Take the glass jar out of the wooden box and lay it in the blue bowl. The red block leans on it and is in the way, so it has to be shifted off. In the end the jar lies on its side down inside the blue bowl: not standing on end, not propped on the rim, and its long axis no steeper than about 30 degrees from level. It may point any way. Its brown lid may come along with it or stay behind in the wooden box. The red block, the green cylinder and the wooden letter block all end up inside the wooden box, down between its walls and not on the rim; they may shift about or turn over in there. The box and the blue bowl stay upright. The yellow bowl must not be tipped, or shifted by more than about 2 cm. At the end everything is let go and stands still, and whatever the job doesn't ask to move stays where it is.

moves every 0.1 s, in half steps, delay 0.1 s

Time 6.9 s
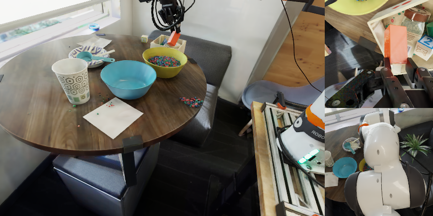C542 R523566448538592499436528572031e583478370

R519474480552488485490
R516476477550486484490
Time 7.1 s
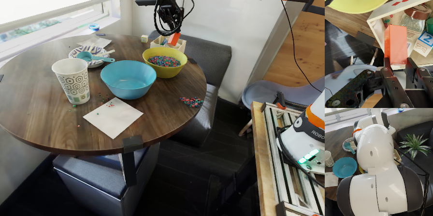C542 R523565447543590512435522572031e584475365

R512478475548486488490
R510480476545488489490
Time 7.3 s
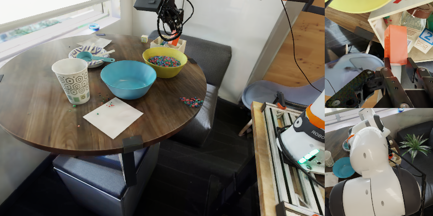C542 R523564445546586524433516572031e585473361

R511482483534490494490
R510484489531492495490
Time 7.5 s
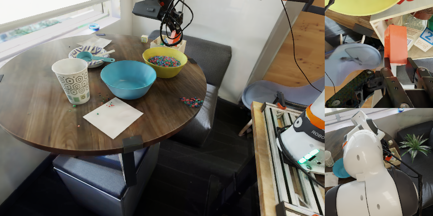C542 R522564443548581534431512571031e585472358

R510482494531492495490
R509482495529492496490
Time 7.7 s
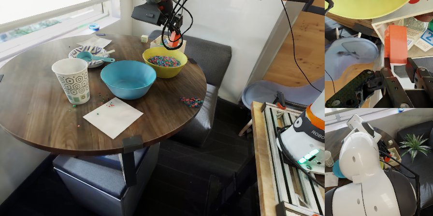C542 R522564442549577540429509570031e585471356

R504484491529492496490
R503484490531490495490
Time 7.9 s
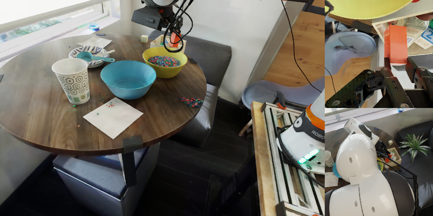C542 R522564441550574545428506570031e585471355

R503482495526492497490
R504482497518494500490
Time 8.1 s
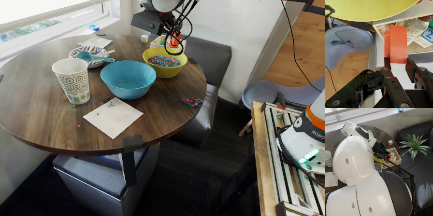C542 R522565440551570551427503568031e585471353

R505480504510498503490
R505480507507498504490
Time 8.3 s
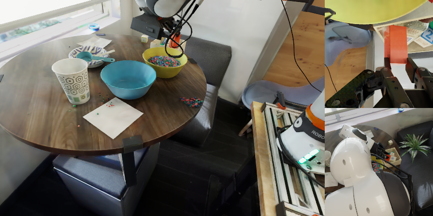C542 R522565439551567554426502567031e585471352

R505480507507498504490
R505482504505498504490
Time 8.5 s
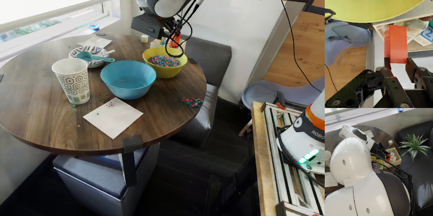C542 R522564440551567554426501568031e585470352

R503488499
R501494498
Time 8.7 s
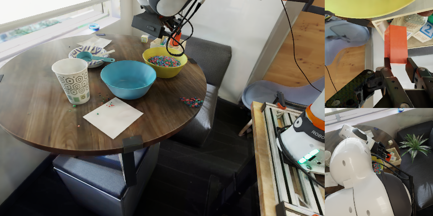C542 R523563440550567555426500567031e586470352

hold
hold
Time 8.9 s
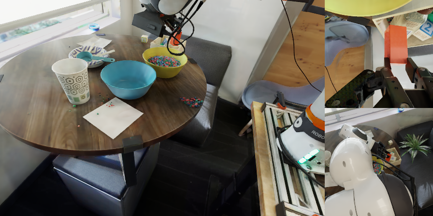C542 R523562440549567556426499567031e587469351

R499504502
hold
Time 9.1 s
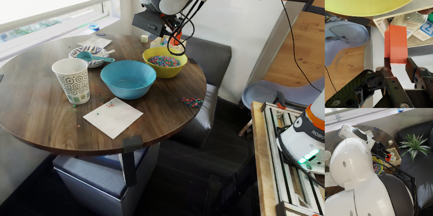C542 R523562440549567556426499567031e587469351

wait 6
R496502503495508502490
R496502503489514504490
R496506503489514504490
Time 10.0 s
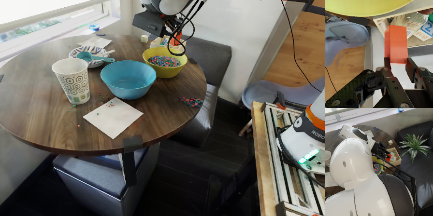C542 R523562440549568555426499568031e587469351

R495510502491510500490
R496520500492506498490
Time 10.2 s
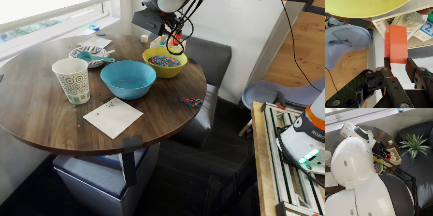C542 R523562440549569553428498570031e587469352

R495528496493504496490
R495538496495504497490
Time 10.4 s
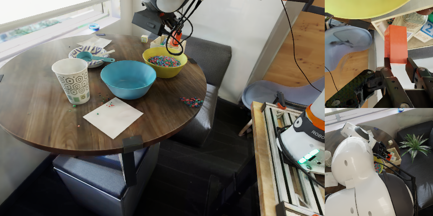C542 R523564440550570552429499570031e586469352

R493542496495504497490
R492548498
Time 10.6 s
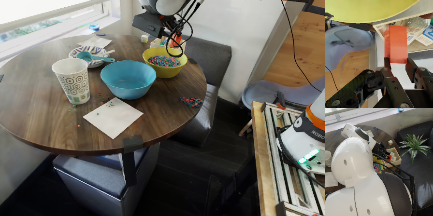C542 R524566440551569552429500570031e585470352

R492552498
R491552500
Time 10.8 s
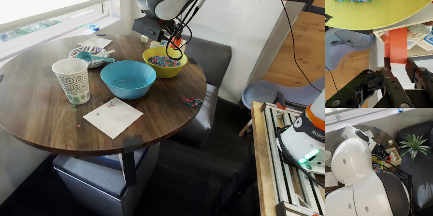C542 R523569440551569551429500570031e584471352

R494550499
R495536497496504503528
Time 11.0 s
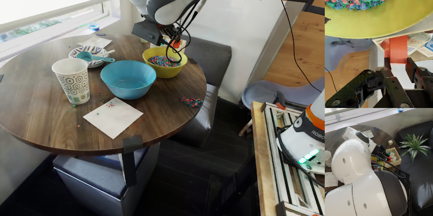C542 R523572440551569551429501570031e582473353

R495524497496504503528
R495514496496504503528
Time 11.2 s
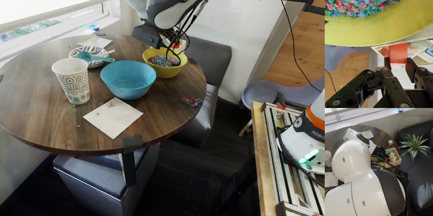C542 R523575441551568552429500570035e581474353

R495508496494502504519
R496492498494504504509
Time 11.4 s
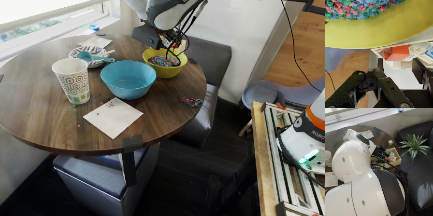C542 R523575441551568552429500570054e581474353

R499476502493504505500
R499474502489510514500
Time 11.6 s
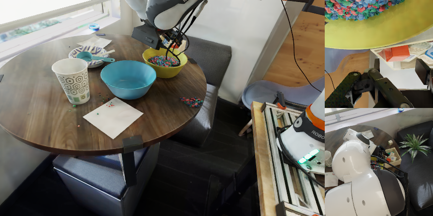C542 R523575441551569551429500571059e581474353

R502478501481516524500
R504484502475520532500
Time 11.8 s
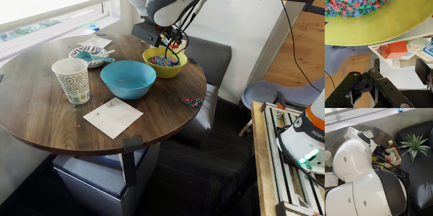C542 R523574441550571549431498573059e582473354

R505490504473522538500
R505494504472522540500
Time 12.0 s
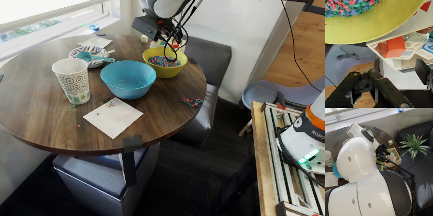C542 R523573442546578542436496577059e584472355

R506498501472522540500
R506502496470522539500
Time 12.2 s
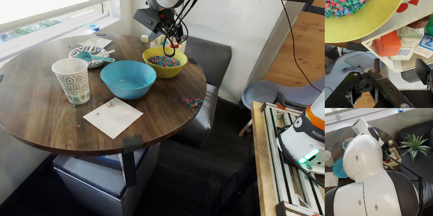C542 R523572444541584535442494581059e587470357

R507506495470522539500
R506506492471522541500
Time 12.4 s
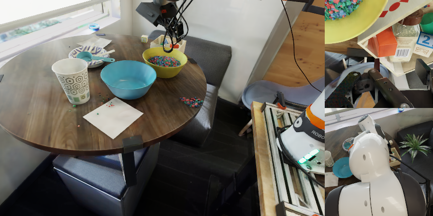C542 R523573445534590527448494585059e589469359

R506506492471522541500
R507504490471520541500
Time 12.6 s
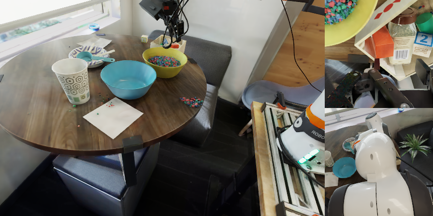C542 R523573446526595519455494589059e592468361

R505504489473520542500
R506506496475518537500
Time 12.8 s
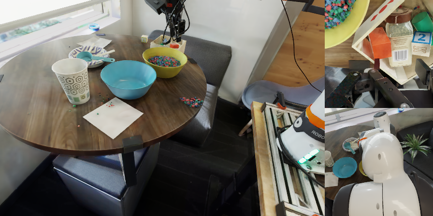C542 R524574448517598512461496592059e594467362

R506508501479514530500
R504508500484508523500
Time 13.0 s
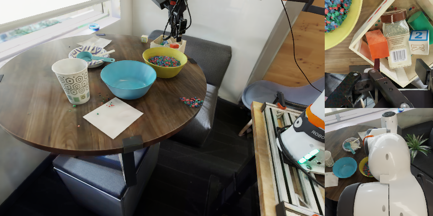C542 R524574449508599506467497594059e596466364

R503510499489504514500
R499510497493500510500
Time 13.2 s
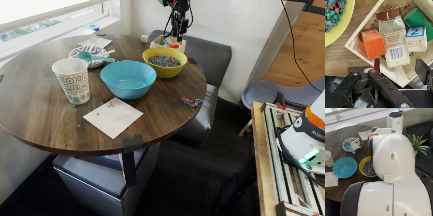C542 R525575451504600503470498595059e597466365

R497510496495498506500
R495510497496496505500
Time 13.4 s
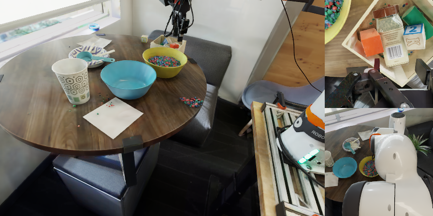C542 R526575452502600502471499596059e598466365

R495512502494496504500
R496514505494496504500
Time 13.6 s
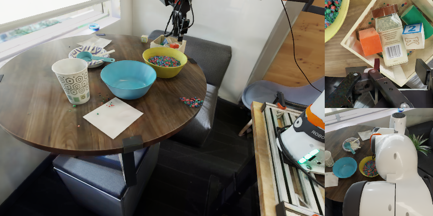C542 R526575452502600502471499596059e598466365

R494514504496496505500
R491510500
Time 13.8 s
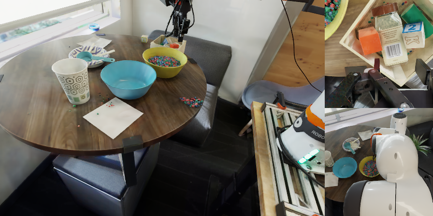C542 R527576453501600501470499596059e598467366

R488508497
R487506494
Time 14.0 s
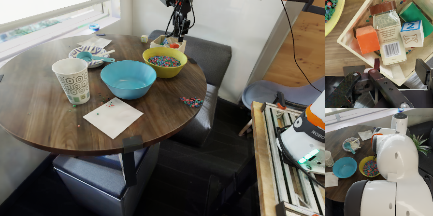C542 R527576453501600502470499596059e598467366

R490506493
R490506493
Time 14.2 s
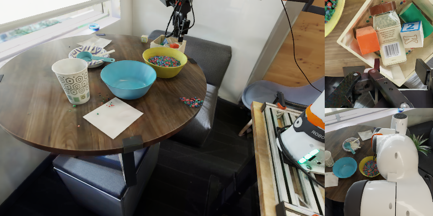C542 R527576453501600502470499595059e598467366

R493506496
R496504500
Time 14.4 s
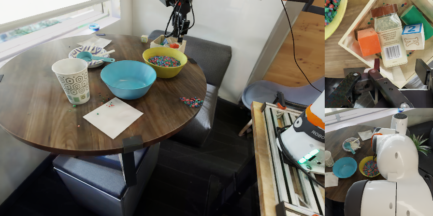C542 R526577453500600501469499595059e598467366

hold
hold
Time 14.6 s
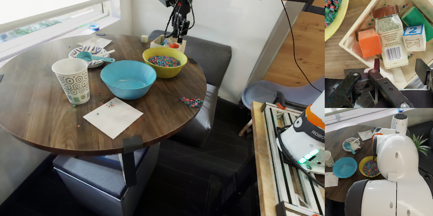C542 R526577452500600500469500595059e598467366

R497498501
hold
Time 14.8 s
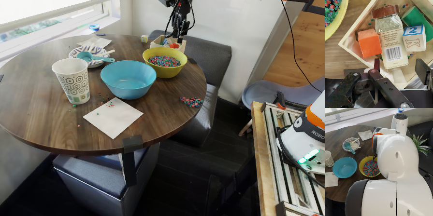C542 R526577453499600500469500595059e598467367

hold
hold
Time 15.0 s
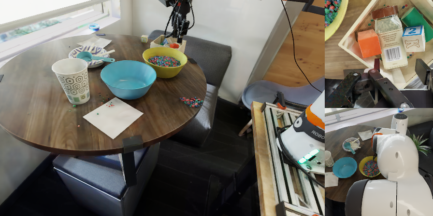C542 R526577453499600500469500595059e597467367

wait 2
R499508502
R496516503
R496524505
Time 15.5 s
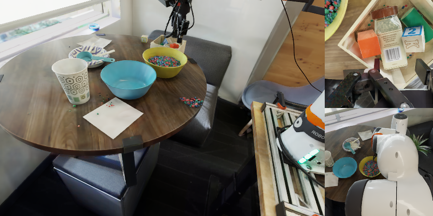C542 R525577453499600500469500595059e597467367

R495530506
R496532505
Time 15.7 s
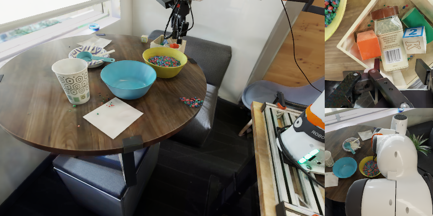C542 R525579453500600500469500595059e596468367

R497532505
R498528504
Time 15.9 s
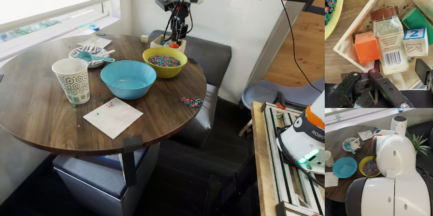C542 R525582453500600500469500595059e595469368

R499526502
R499522502
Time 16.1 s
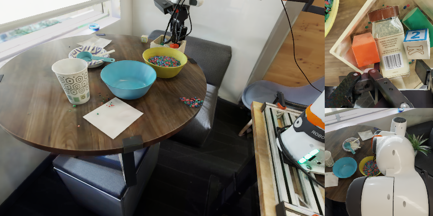C542 R525584453500600500469500595059e594470368

R500518500
R501510498
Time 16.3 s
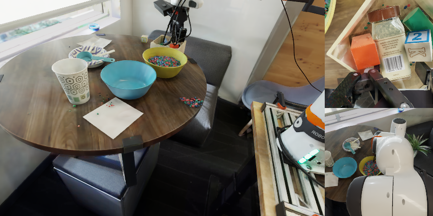C542 R525585453500600500469500595059e594470369

R501504498
R502502496500498500460
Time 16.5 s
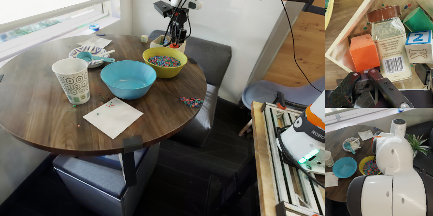C542 R525586453500600500469500595059e593470369

R502500496500498500460
R504500497500498500460
